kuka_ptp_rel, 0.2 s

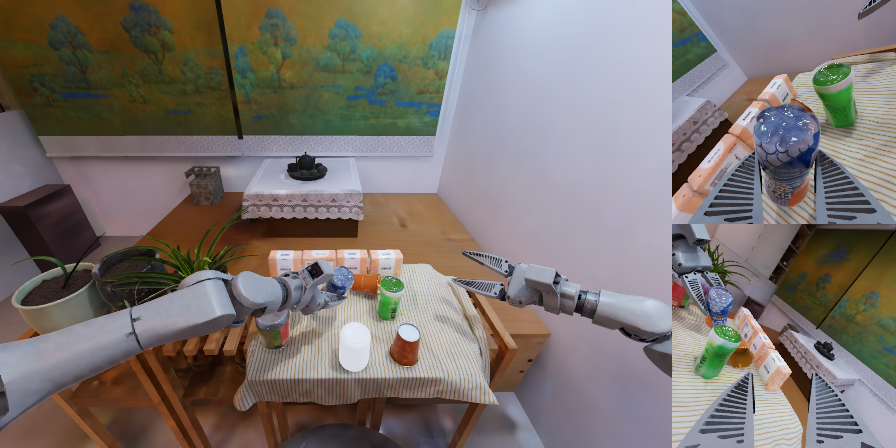R joints -40 -66 -67 -48 49 63 36, 449 -332 172, 68 71 -18, 66 -49 58, 74. L joints 41 55 56 -122 -29 38 2, 445 16 106, 66 -50 -56, -75 -51 -43, 68. Base. Camera -120 30 646, 86 -2 -51, -2 -100 1

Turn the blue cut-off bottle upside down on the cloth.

R: GRIP(75.0)
L: PTP_REL {A1 7.80, A2 -4.84, A3 -10.05, A4 1.38, A5 -10.42, A6 1.55, A7 5.55}
L: GRIP(65.4)
